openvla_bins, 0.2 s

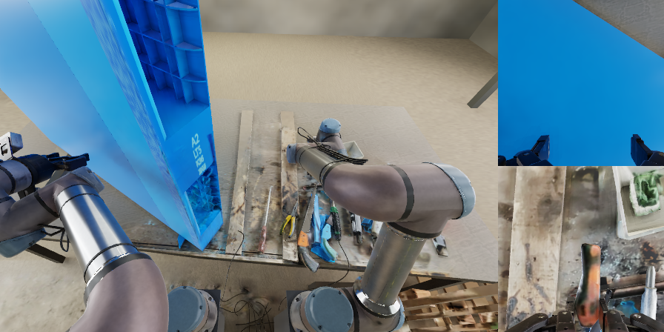R 317 31 1096, -2 62 79, 100 3 0, 28. L -552 -32 683, 1 -30 95, -100 -3 0, 87. Camera 990, 2 -62 -78

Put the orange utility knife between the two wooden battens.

97 112 149 126 130 130 0 128 128 128 128 128 128 255
